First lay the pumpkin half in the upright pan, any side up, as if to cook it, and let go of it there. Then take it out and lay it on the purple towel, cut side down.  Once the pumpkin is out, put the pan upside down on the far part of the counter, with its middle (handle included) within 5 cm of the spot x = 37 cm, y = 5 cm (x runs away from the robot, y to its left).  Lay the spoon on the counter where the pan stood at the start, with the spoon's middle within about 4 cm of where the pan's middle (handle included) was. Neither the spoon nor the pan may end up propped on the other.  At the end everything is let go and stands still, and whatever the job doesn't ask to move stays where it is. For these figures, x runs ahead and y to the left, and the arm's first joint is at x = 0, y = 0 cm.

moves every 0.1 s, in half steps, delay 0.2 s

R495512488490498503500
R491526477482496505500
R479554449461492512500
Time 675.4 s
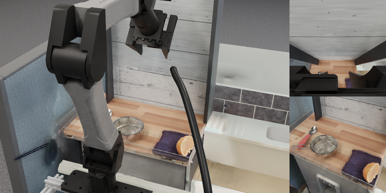C529 R505606501527566570593502463073

R469586420437488518500
R459614394419484525500
R452632381408482528500
R446632369404480530500
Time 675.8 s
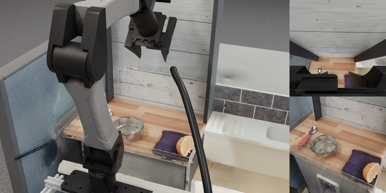C529 R504609497524574563594500465073

R444624367404480532500
R452602381418484527500
R455586395429486524500
R465558418449488517500
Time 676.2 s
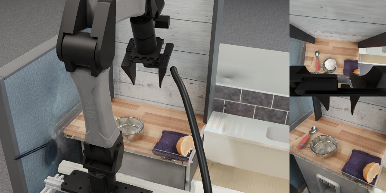C529 R500624484512594533596498471073

R472538440465490512500
R479528453473492510500
R481528459477494509500
R482528461477496509500
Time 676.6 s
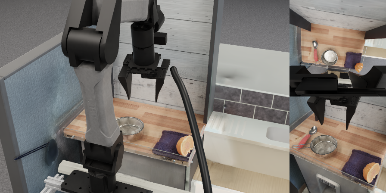C529 R497629477506598517597499475073

R482528463477496509500
R484522467480496507500
R489514479486498505500
R495504490
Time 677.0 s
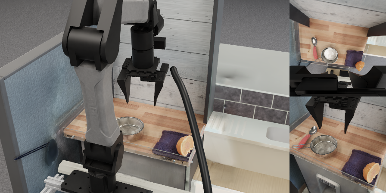C529 R496631475504599513597499476073

hold
hold
R502500506
R502498506
